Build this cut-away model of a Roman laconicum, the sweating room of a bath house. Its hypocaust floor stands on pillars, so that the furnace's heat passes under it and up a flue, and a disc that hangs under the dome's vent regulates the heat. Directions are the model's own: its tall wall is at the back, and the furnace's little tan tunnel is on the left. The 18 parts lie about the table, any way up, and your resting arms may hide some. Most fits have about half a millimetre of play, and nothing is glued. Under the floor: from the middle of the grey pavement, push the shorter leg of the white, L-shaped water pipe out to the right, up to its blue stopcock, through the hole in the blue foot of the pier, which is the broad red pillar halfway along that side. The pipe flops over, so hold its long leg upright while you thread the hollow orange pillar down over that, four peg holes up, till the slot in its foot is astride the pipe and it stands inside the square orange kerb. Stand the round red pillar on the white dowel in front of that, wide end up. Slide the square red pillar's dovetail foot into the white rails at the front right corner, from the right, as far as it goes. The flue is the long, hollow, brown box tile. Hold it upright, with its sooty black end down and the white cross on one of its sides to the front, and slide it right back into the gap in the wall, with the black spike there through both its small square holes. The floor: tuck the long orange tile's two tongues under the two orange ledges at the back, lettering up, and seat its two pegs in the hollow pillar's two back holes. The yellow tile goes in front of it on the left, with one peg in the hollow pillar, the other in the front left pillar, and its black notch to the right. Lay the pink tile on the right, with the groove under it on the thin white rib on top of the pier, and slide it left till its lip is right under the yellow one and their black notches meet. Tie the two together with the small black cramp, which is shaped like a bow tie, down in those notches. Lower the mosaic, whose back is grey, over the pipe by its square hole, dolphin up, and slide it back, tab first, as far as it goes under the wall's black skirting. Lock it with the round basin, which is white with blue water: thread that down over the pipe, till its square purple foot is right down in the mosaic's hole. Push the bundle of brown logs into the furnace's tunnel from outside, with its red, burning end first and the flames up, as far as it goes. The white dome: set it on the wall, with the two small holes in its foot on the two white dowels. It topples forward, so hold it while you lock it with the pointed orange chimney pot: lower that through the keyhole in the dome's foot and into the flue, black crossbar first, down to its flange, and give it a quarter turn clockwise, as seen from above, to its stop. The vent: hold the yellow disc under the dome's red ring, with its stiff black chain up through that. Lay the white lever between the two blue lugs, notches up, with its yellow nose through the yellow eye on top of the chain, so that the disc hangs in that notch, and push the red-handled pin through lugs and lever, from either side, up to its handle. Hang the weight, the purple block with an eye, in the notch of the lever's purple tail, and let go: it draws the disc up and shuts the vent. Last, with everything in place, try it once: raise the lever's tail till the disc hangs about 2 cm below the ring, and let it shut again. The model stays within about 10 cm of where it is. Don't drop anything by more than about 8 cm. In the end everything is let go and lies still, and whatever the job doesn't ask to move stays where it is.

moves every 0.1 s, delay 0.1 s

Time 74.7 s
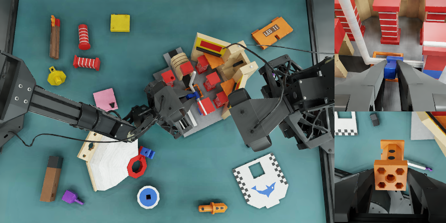C578 R561641281501600500460500592033 L527689303575542551554506416009

L504499490
L504499491
L504500490
L504499489
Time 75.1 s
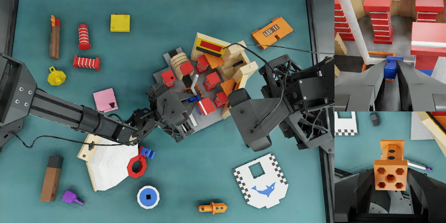C578 R561641281501600500460500592033 L528689300575543551554506416009

L504500491
L503499492
L503499493
L502499495
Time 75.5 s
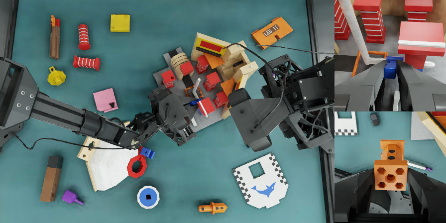C578 R561641281501600500460500592033 L529689298575543550554506416009

L502499495
L501500496
L501499496
L501498496
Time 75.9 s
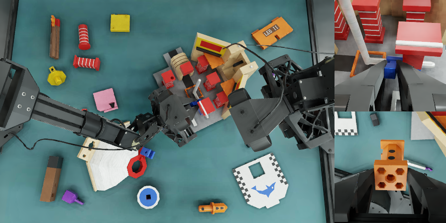C578 R561641281501600500460500592033 L529690298574543551554506416009

L501499496
L501499495
L501499496
L501499495
L501499495
L501499496
L501499496
L501499496
L501499495
L501499496
L501499495
L502498495
L502498496
L501499496
L501499496
L501499496
L501499496
L501499495
L501498496
L501499496
L501499495
L501499496
R490498505 L501499496
R480496510 L501499496
R470494516 L501499496
R465493520500499501490 L501498496
R469494519 L501499496
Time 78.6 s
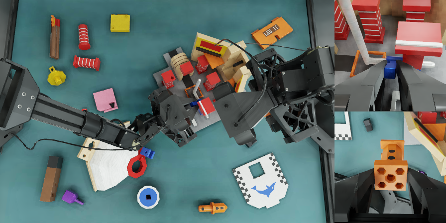C578 R552640286501600501459500591033 L529690298574543551554506416009

R469496521 L501499496
R468497523 L501499496
R471496523500499501490 L501499496
R472498526 L501499497
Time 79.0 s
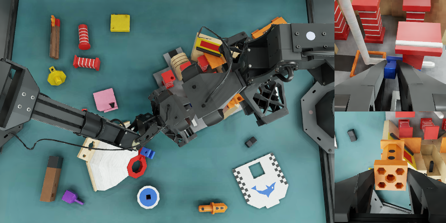C578 R541640293502600500458500591033 L529690298574543551554506416009

R473498526 L501498496
R475498525 L501499496
R484497516 L501499497
R488499513499499501490 L501499496
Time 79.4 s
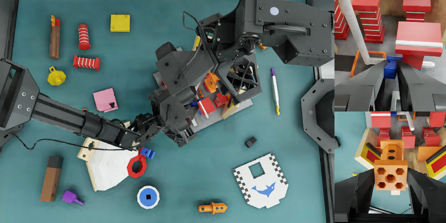C578 R533641301502600500458500591033 L529690298574543551554506416009

R489500512 L501499496
R489500513 L501499497
R490498512 L501499496
R493498508 L501499496
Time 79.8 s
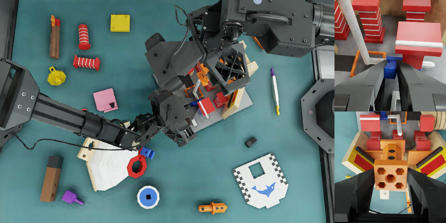C578 R529642305502600500457501590033 L529690298574543551554506416009

R495499505 L501499496
R496501504 L501499496
R497502503 L501499496
R498504503 L501499496
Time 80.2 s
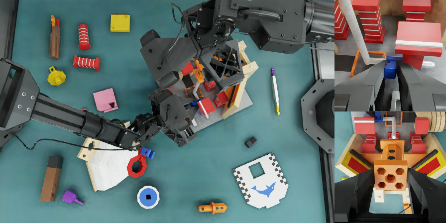C578 R528643306502600500457501590033 L529690298574543551554506416009

R500505503 L501499496
R501503502 L501499496
R502501501 L501499496
L501499496
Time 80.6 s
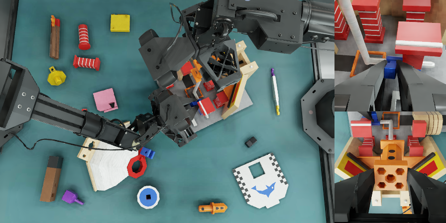C578 R527645307501600500457501590033 L529690298574543551554506416009

R502500500 L501499496
R502500501 L501499497
R502500500 L501499496
R503500500 L501499497
R503500500 L500500497
R502499501 L501499497
R502498501 L501499497
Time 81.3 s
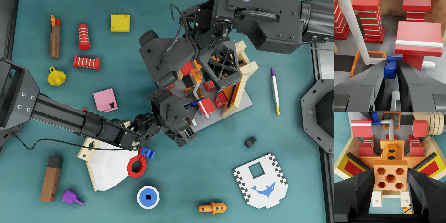C578 R528645307501600499457501590033 L529690298574543551554506416009

R501498501 L501499497
R501497500 L501499497
R502498500 L501499497
L501499497
R501498500 L501499497
R501498500 L501499496
R501498501 L501499496
L501499496
R501498501 L501499497
R502498500 L501499497
R502498500 L501499497
R501498500 L501499496
R501498500 L501499497
R500498500 L501499497
R501498500 L501499497
R501503500 L501499497
R501509501499499500490 L501498497
R501509502 L501499497
R501509502 L500500497
R500509502 L501499497
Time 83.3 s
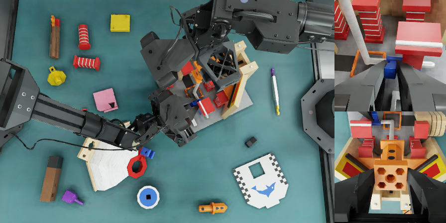C578 R528648307502600498456502590033 L529690298574543551554506416009

R500508500499499500490 L501500497
R501508501 L501499497
R501506501 L501499497
R500505501 L501499497
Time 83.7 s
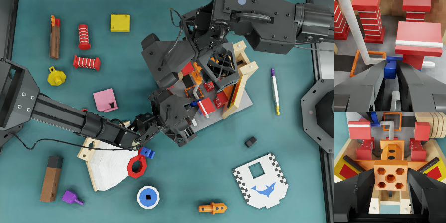C578 R528651307502600498456503590033 L529690298574543551554506416009

R500506500 L501499497
R500504500 L501499497
R500503500 L501499497
R500502500 L501499498
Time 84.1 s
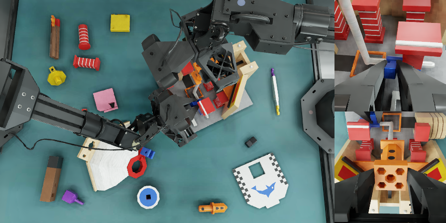C578 R528652308501600498456503590033 L529690298574543551554506416009

R500502500 L501499497
R500502500 L500499497
R500502500 L500500497
R500502500 L501499498
L500499498
L501499497
L500500497
L501499497
L500500498
L501499498
L501500497
L500500498
L500500498
L501500498
R499503499499500499490 L501499498
R499505499 L500499498
R499505499 L500500497
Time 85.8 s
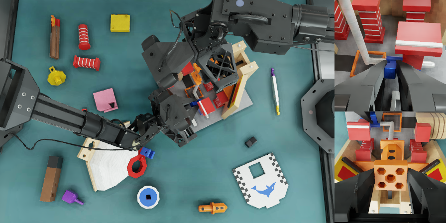C578 R528653308502600497456504590033 L529690298574543551554506416009

R499502500 L500499498
L501499498
L500500497
L501499497
L500499497
L501499497
L501499498
L500500498
L501499498
R501498499500501501490 L501499498
R501496499500501502490 L500499498
R501497499 L500499497
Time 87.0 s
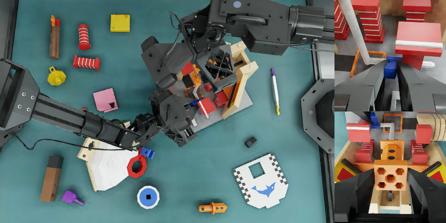C578 R528654307502600497456504590033 L529690298574543551554506416009

R500498500 L501499498
R501499500 L501499497
R500500499 L500500498
R501500500 L500499498
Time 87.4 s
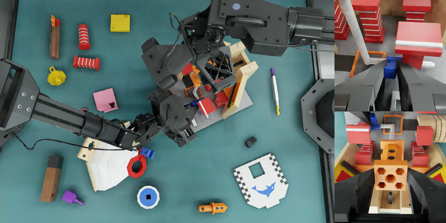C578 R528656307502600496456504590033 L529690298574543551554506416009

R501500498 L501499497
R501500499 L501500498
R501500498 L500499497
R501500498 L501499498
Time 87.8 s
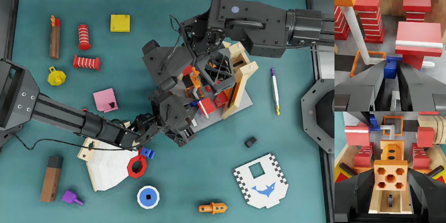C578 R528658307502600496456504590033 L529690298574543551554506416009

R501501497 L501499498
R500500497 L500500498
R500500498 L501499498
R500500498 L500499497
